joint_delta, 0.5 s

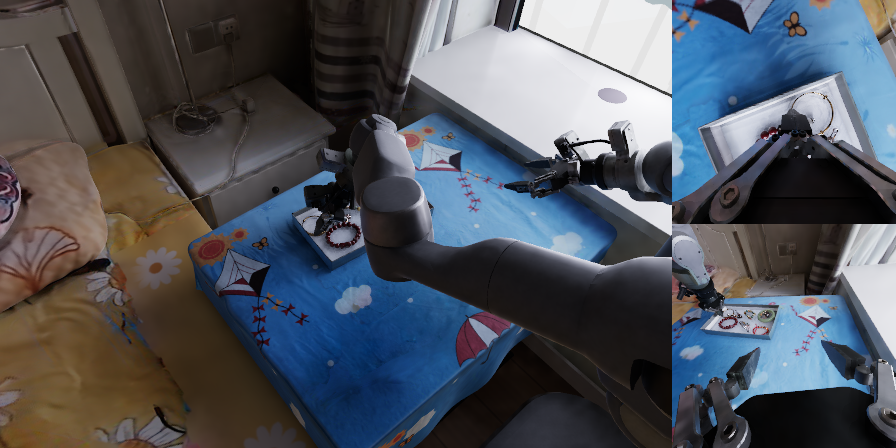R joints -85 38 20 138 59 -31 39, 416 -202 179, 81 15 -57, 18 -98 0, 88. L joints -10 -85 63 -42 -146 -16 -75, 666 152 15, 23 35 -91, 88 -47 4, 1. Camera 48 581 904, 52 -41 -75, -62 -78 0

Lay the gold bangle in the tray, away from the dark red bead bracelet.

L501501500499501499503509
